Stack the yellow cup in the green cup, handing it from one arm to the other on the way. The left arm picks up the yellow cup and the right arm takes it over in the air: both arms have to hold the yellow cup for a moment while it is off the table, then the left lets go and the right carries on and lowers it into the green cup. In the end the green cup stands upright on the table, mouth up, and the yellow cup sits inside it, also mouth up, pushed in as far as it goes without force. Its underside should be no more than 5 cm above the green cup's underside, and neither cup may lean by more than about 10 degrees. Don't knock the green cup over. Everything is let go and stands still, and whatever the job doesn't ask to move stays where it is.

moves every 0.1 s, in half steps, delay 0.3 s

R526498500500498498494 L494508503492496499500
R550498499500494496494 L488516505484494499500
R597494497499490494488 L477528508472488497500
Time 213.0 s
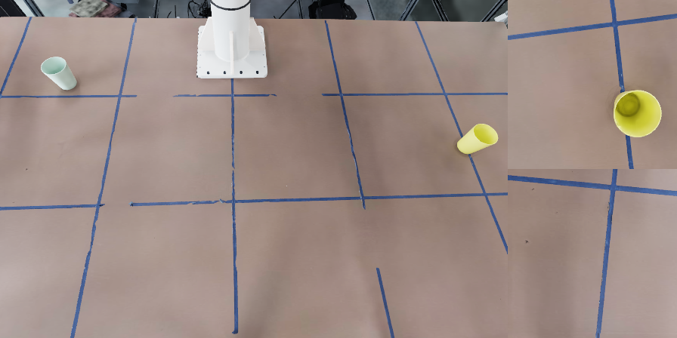C566 R295651354494600507401495486088 L706649371505600506400505507087

R633492496499486492488 L469538511462484497500
R671490495499482490487 L460550517450478494500
R697488496499478488487 L452558520440474493500
R715486495499476486486 L446562523434472494500
R723486494499474484488 L442562523430470494500
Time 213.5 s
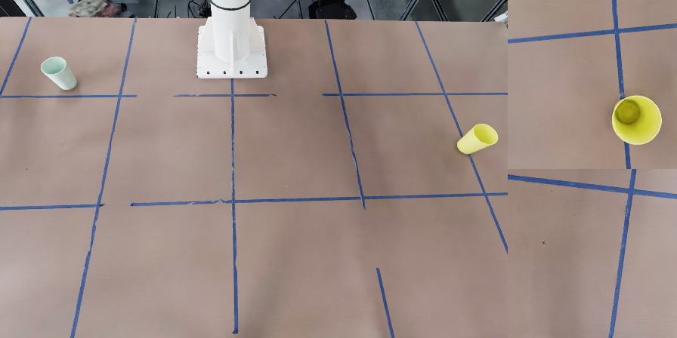C566 R302651354496600507401497484082 L705651372506600498400506503087

R727486494497474484487 L440562525428470496500
R729486497497474484488 L441562527428470498500
R731486497497474484487 L442560525426470497500
R731486497497474484488 L442558525428472498500
R719486498499476486487 L444552523432474498500
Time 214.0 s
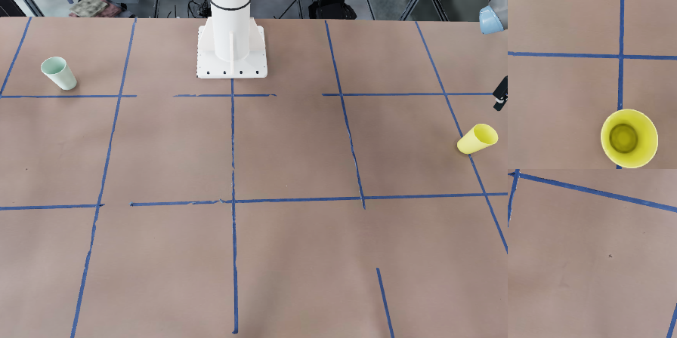C566 R333649352501600506404503472065 L698661375515594469401511487087

R705486498499478486488 L448546521438476498500
R671488499499482490487 L456538518448482499500
R641490501499484492488 L463530515456486500500
R596494501499490494493 L473520510470492499500
R560496499500494496494 L482512504482496500500
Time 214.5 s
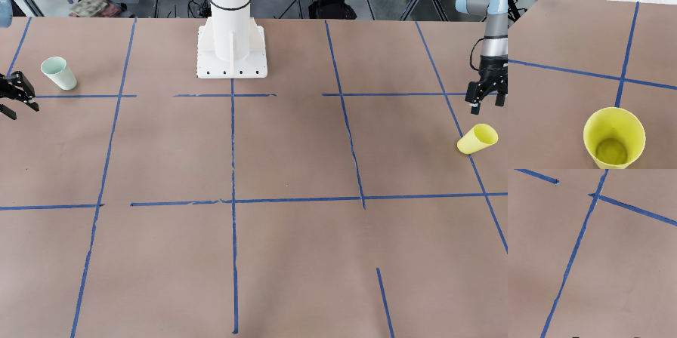C566 R369647351509599506409511459049 L690672379526575439406506466087

R534498499 L488506503490498501500
R518498500 L494502501
R508500501
hold
hold
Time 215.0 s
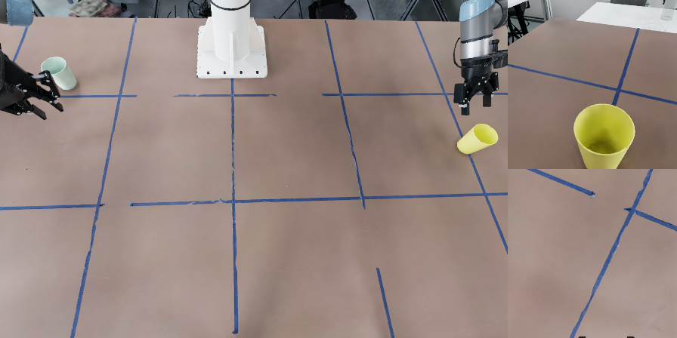C566 R383646351512599506412513454040 L686675381529565430408500462087

hold
hold
hold
L506518480
L514534461
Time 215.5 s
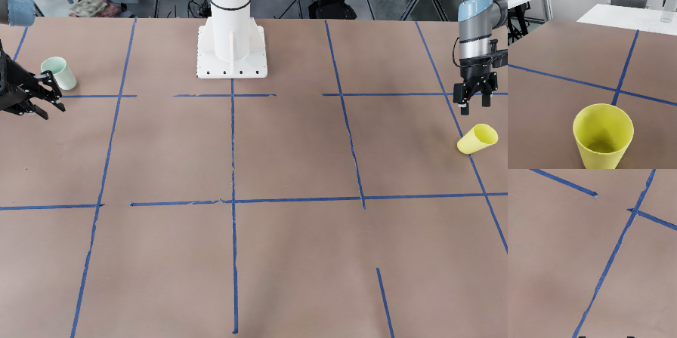C566 R384646351512599507412514454040 L686675381529564429408500461087

L520558436
L523574418
L524576414
L522574414
L519562427
L514552439
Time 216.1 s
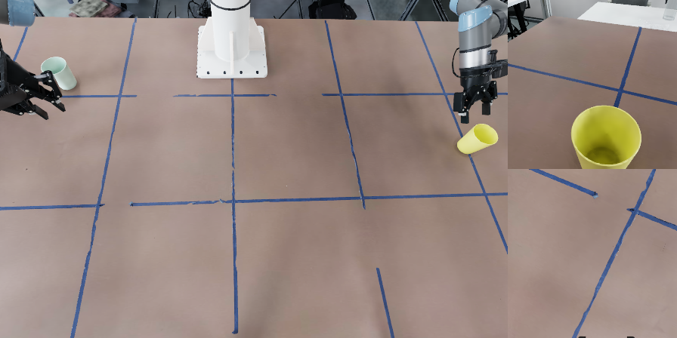C566 R384646352512599507412514454040 L688681375530564429408500461087

L510536459
L505522472
L501512484
L499506490
L499502494
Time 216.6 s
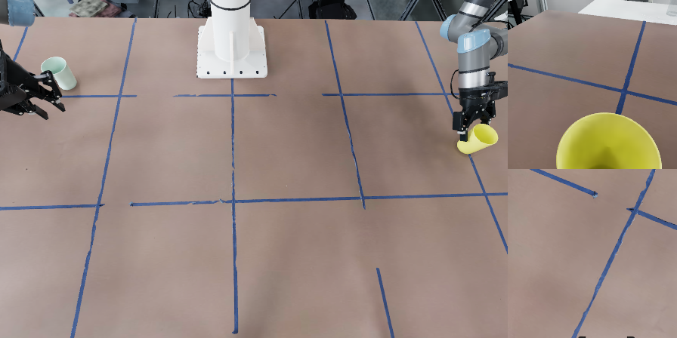C566 R384647352512599507412514454040 L691690365530564429408500461087

L498502496
hold
hold
hold
hold
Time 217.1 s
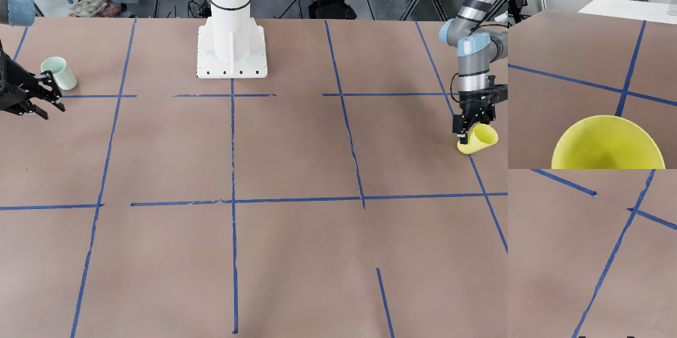C566 R384647352512599507412514454040 L691691363530564429408500461087

hold
L500498502500500498460
L500498502500500498460
L500498502500500498460
hold
L500476502500500500460
L496452500500500500460
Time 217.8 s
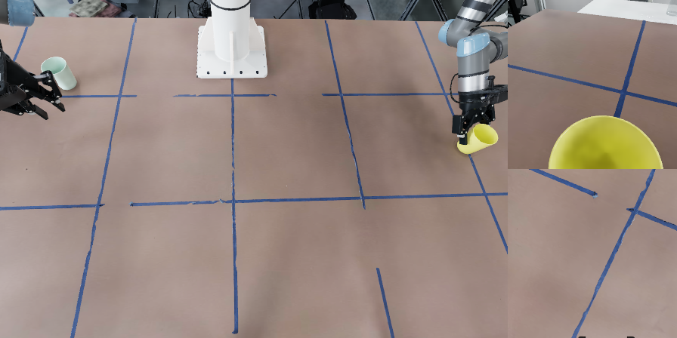C566 R384646352512599507412514454040 L691691363529564429408500461087

L468420497500508500460
L442394495500516500460
L388402492500530500490
L344418490500540500490
L308440487500550502490
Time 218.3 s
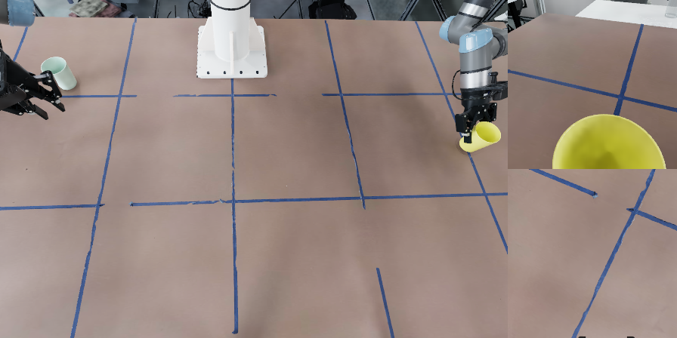C566 R384646352512599507412514454040 L690686363529564429407500462069

L284458487500554502490
L272470486500556502490
L266476485500558500490
R526498498 L262480485500558500490
R552496499 L260480486500560500490
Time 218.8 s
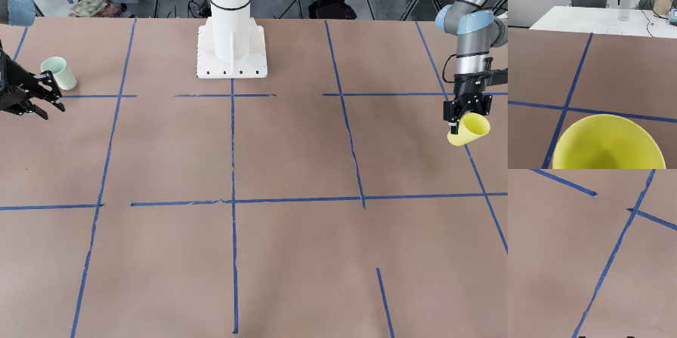C566 R384646352512599507412514454040 L667675362514564425402501482069

R600494499 L260482486500560502490
R639494498 L260480486500560502490
R675492498 L260480486500560502490
R701490498 L260480486500558502490
R717492497 L260480486500558502490
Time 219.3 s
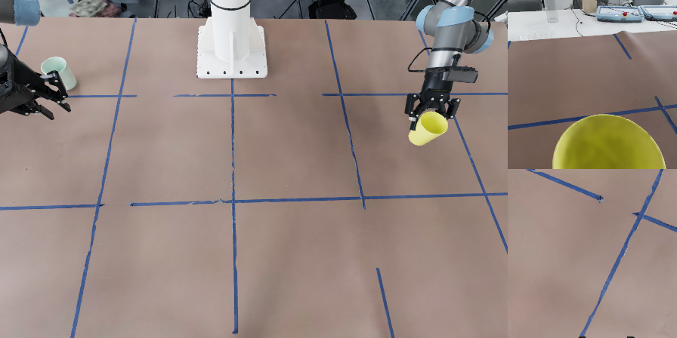C566 R390646351512599507412514454040 L632672359491565424401501513069

R725490498 L260480486500558502490
R729490499 L260480486500560500490
R733490499 L262478487498560500490
R733490499 L262478487498560500490
R735490499 L262478487498560502490
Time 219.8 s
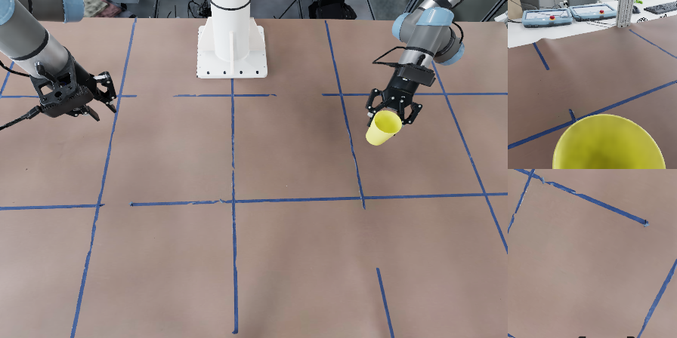C566 R419644350512599506412514454040 L596670358468565431409500542069

R735490499 L264480487498558502490
R735488499 L264480485500558502490
R735488499 L264480485500558500490
R733488499 L264480485500558500490
R721488500 L278480486500552500490
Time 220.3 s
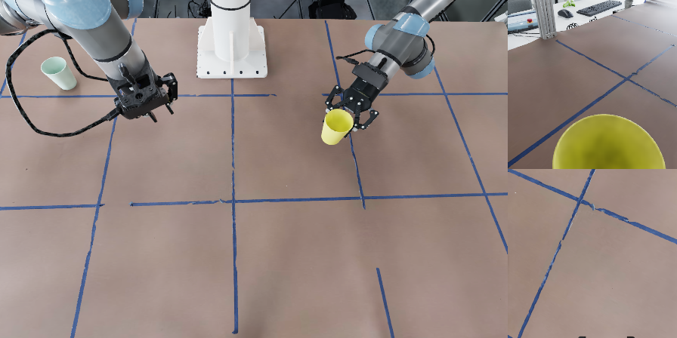C566 R451643349512599506412514454040 L564667356450565442424500566069

R709490501 L292480487500544500490
R675492502 L326482488500530500490
R644494501 L356484489500520500490
R598496503 L402490491498510500490
R562498502 L438494496500506500490
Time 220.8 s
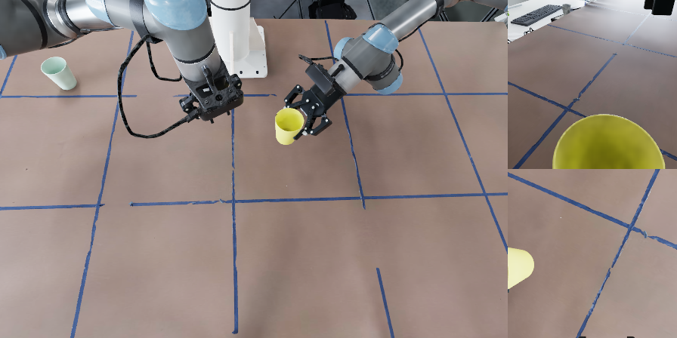C566 R488641349512599507412514454040 L526665354435565461448500585069

R534500503 L466498499
R518500502 L482498498
R510502503 L490500499
R506502503 L494500499
R504502502
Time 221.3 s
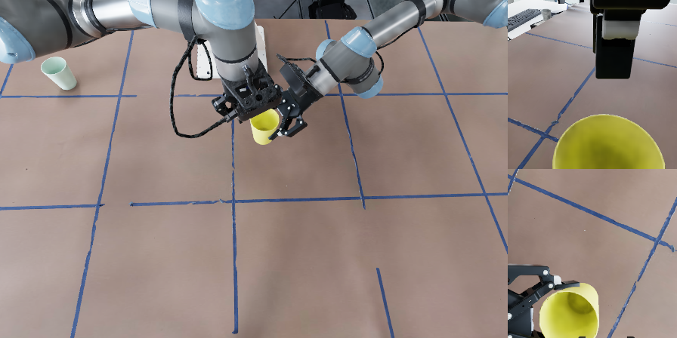C566 R502640348512599507412514454040 L512663353433565464453500588069

hold
hold
hold
hold
hold
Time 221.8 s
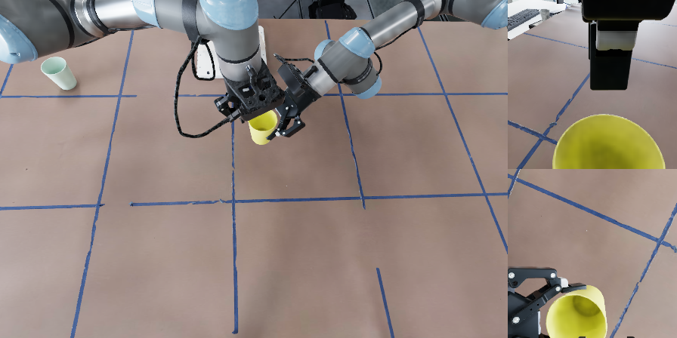C566 R503640349512599507412514454040 L511663353432565465454500589069

R500526502498498498500
R502552504496498496500
R501574506494500495500
R501590508494500495500
R501584508494500495500
R499574508
R499554506498500498460
R498536504500500500460
R498522502500500500460
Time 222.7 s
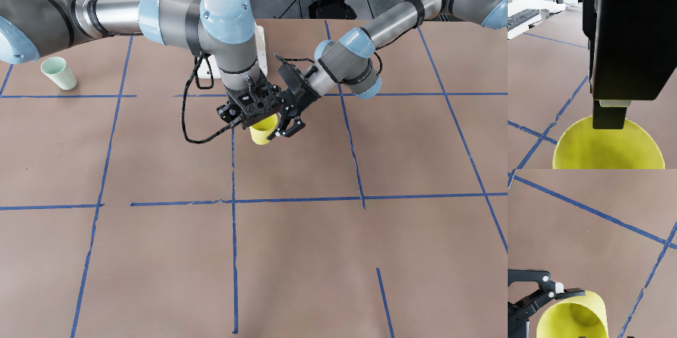C566 R504650350514599504413515453040 L511663353432565465454500589069

R496514500
R496508500500500500474
R496506500500500500489
R496506500
R496504500
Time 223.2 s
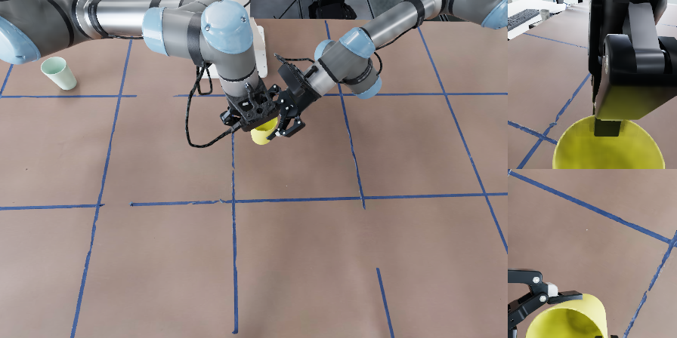C566 R505655350515599504413515453007 L511663353432565465454500589069

R496504500
R498504500
R498504500
R498504500
R498502500
R498502502
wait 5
L500498500498500502519
L500498500498500502519
R479502492 L510494505498500502519
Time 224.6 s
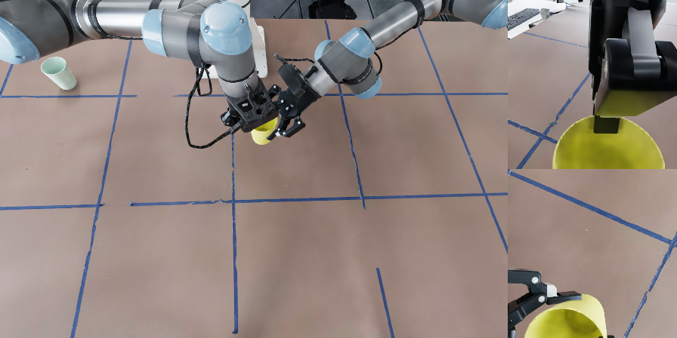C566 R504655350516599504413515453003 L511663353433565465454500589069

R461502484 L517492508500500500519
R421502481 L535486517500500500518
R390494476 L554490525
R352492499 L571484535
R323492522 L584478544
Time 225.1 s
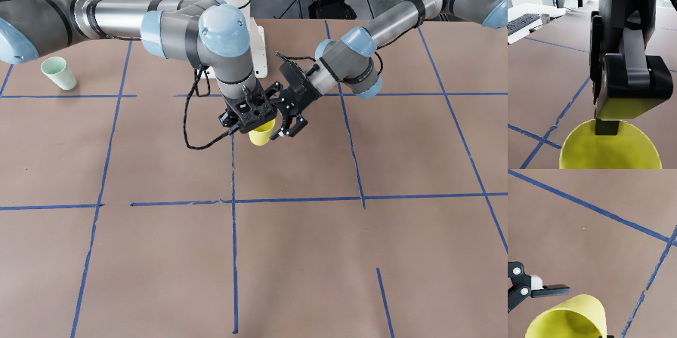C566 R503656350515599504413515453003 L511662353431563464454500589085

R305492549500500502497 L588476546
R293492568 L588476546
R290492579 L579480539
R287490585502500502497 L567484534
R287490587 L548492522
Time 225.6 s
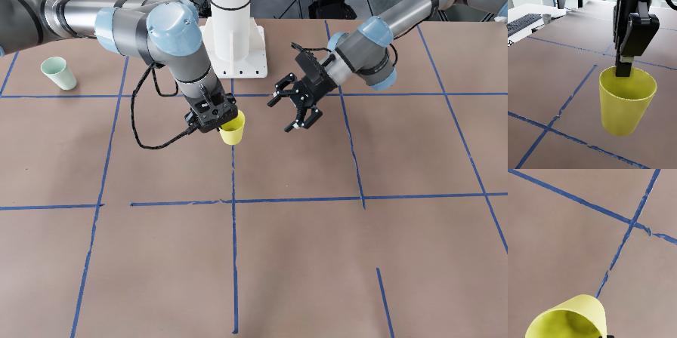C566 R483656350515599504413515453003 L520659358431563464454500589087

R287490589 L531498515
R287490589 L519502508
R289490589 L512504505
R289490589 L508506503
R289488589502500500497 L506506503
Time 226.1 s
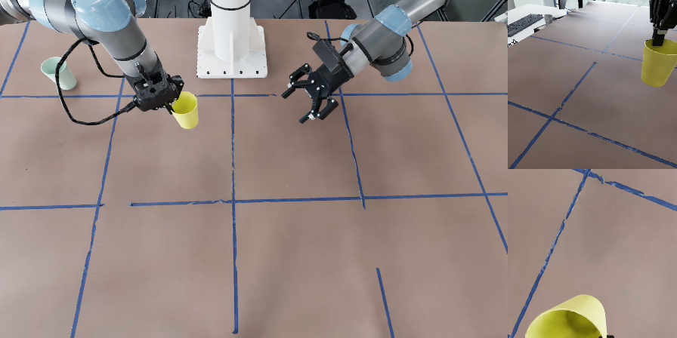C566 R448656364513599505413514453003 L530655363431563464454500589087

R289488589 L504506500
R291488592 L502506500
R291490592
R291490592
R291490592500500502497
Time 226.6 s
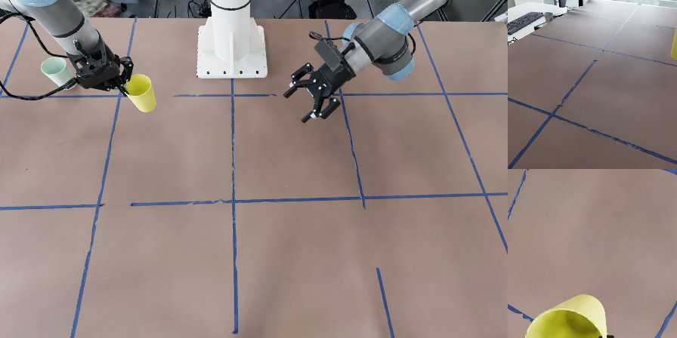C566 R419656376513599505413514453003 L531655363432564465454500589087

R291490592
R291490592
R291490592
R291490592502500500497
R289492591
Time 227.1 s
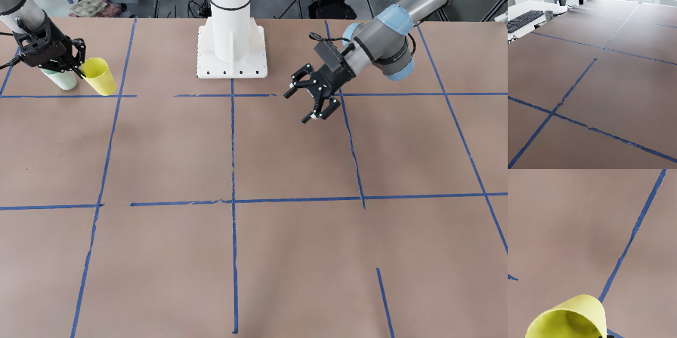C566 R383656391512599506412513454003 L531656363432565465454500589087

R299494586
R312494581
R343494570
R370496559
R412496540
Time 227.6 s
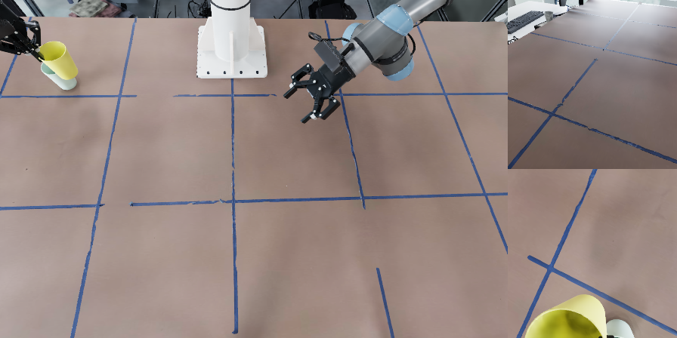C566 R352655404512599506412513454003 L531656363432564465454500589087

R446498525
R473498514
R488498505
R496498502
hold
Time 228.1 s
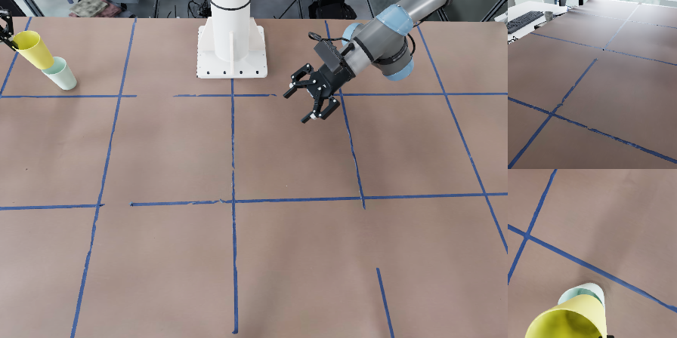C566 R333655412512599507412514454003 L531656363432564465454500589087

hold
hold
hold
hold
R513512507
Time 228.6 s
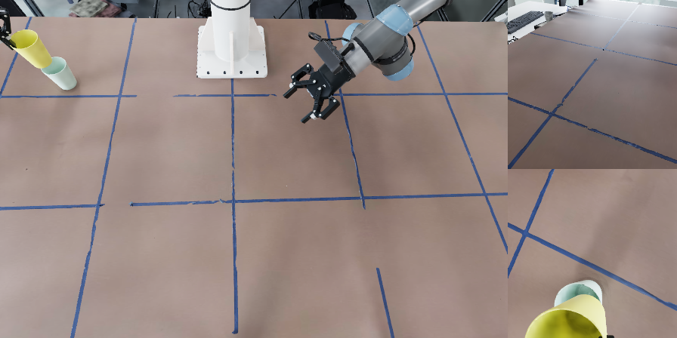C566 R332654413512599507412514454003 L531656363432564465454500589087

R525524514
R525548514
R521570514
R513586509
R510594505
R508590503
R504584500
R504568500
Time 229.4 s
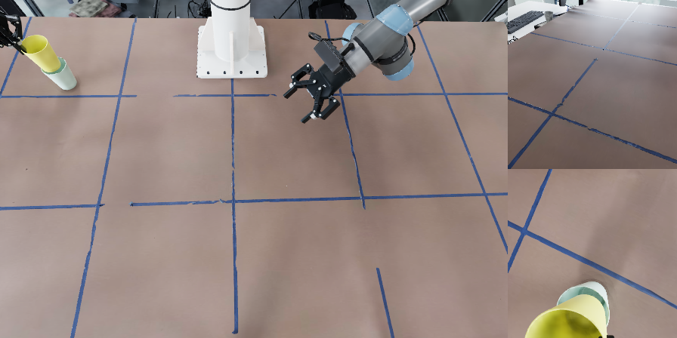C566 R335662415512599507412513454003 L531656363432564465454500589087

R502556500
R502538500
R502524500
R502514498
R502508498
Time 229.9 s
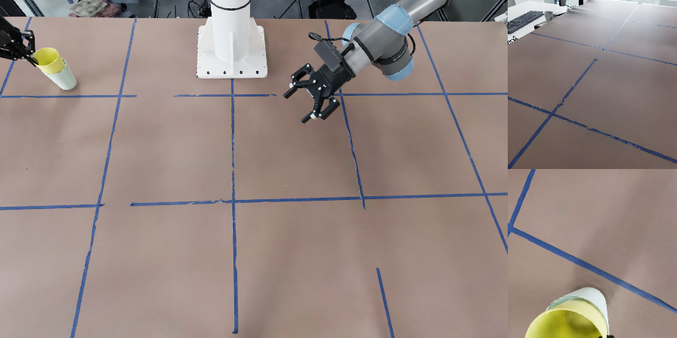C566 R335673415512599507412514454003 L531656363432564465454500589087

R502504498
hold
hold
hold
hold
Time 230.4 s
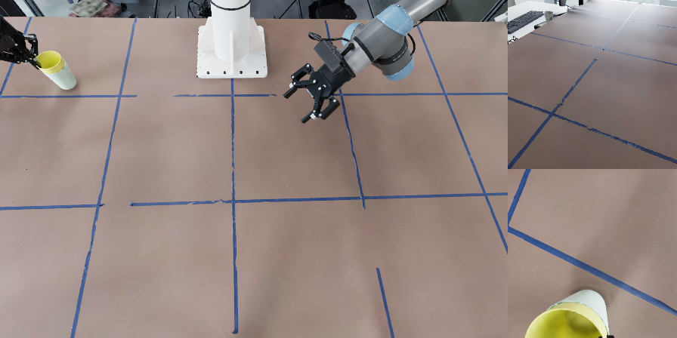C566 R336676415512599507412514454003 L531656363432564465454500589087

R500496500500500500524
R500496500500500500524
R500496500500500500524
R498498502500500502524
R494472499500500502540
R490446499500500502540
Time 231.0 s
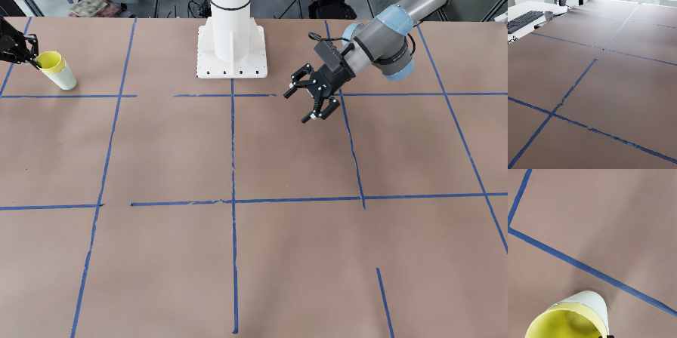C566 R336676415512599506412514454009 L531656363432564465454500589087

R486408495500500500540
R485378493500500500540
R485376493500500500540
R487384493500500500532
R492416497500500500521
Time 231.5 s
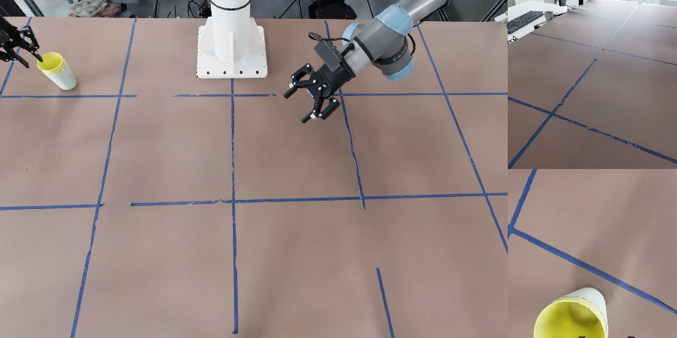C566 R335670414512599506412513454048 L531656363432564465454500589087

R496446498500500500521
R498470500500500500510
R500486500
R500494500
hold
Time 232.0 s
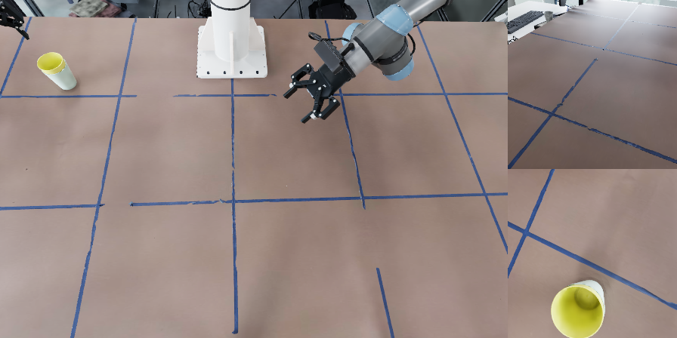C566 R333655413511599506412513454086 L531656363432564465454500589087

hold
hold
hold
hold
hold
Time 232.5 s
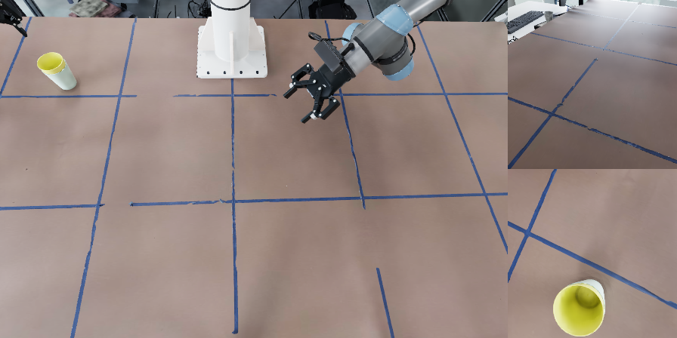C566 R333653413511599506412513454088 L531656363432564465454500589087

hold
hold
hold
hold
hold
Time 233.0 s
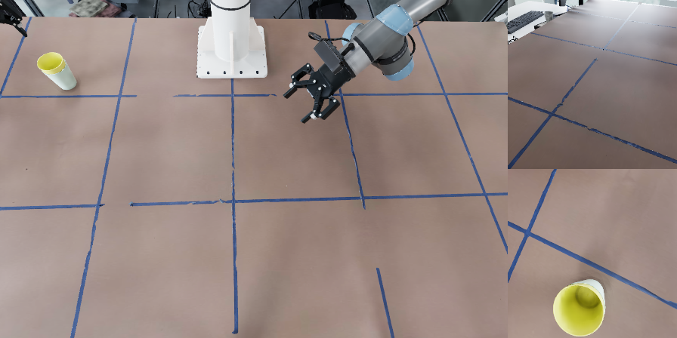C566 R333653413511599506412513454088 L531656363432564465454500589087

hold
hold
hold
hold
hold
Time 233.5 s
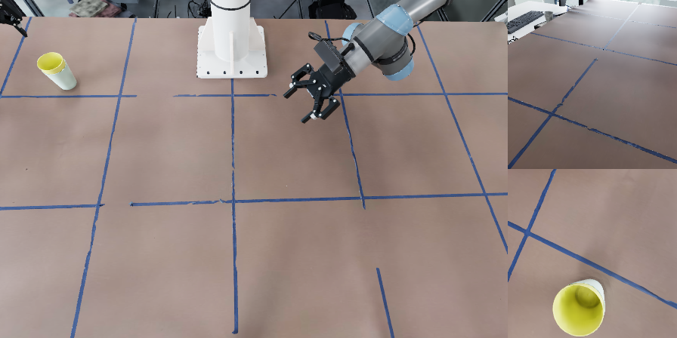C566 R333653413511599506412513454088 L531656363432564465454500589087

done
